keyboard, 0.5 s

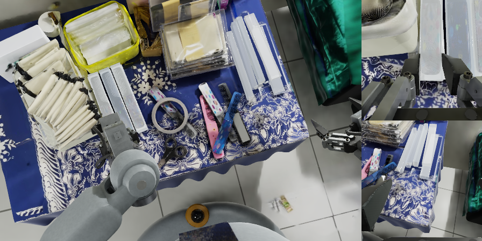R 328 963 217, -40 61 68, 87 2 49, 98. L -170 1120 198, -27 85 46, 92 9 39, 27. Camera 1153, 0 98 20, 100 0 0

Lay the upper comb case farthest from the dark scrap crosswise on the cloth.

L> d3 r19 s6 e1 x27
